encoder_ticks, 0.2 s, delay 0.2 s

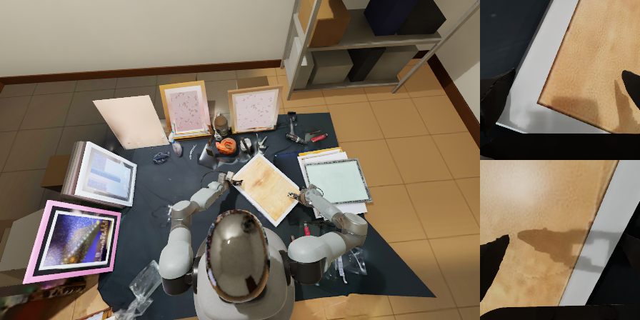R joints -35 36 -43 61 119 -25 12, 357 -409 22, 19 17 -97, -51 -83 -25, 92. L joints 20 -78 60 -34 -79 4 9, 545 -6 27, 44 -51 -74, -47 -83 29, 92. Camera 60 -11 1523, 39 -2 -92, -7 -100 -1
1654,2457,1561,2744,3400,1769,2189,92,2271,1157,2734,1662,1146,2091,2155,92

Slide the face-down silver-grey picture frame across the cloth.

1653,2453,1552,2753,3374,1771,2161,92,2267,1207,2734,1544,1120,2191,2086,92
